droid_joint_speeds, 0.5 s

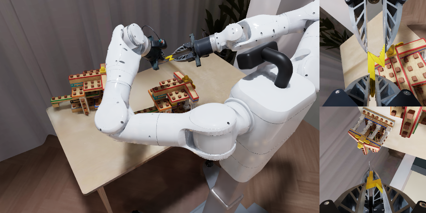R joints 45 -29 -47 -128 -109 -8 1, 445 -12 377, 59 70 -39, -78 36 -51, 21. L joints 15 -47 -32 -90 -20 7 -74, 474 18 362, 10 -72 -68, -79 36 -50, 7. Camera -238 542 957, 57 -40 -71, -58 -82 0

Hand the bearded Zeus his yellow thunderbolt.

[0.00, 0.18, -0.10, 0.00, -0.11, 0.08, -0.18, 1.00, 0.00, 0.00, 0.00, 0.00, 0.00, 0.00, 0.01, 0.76]
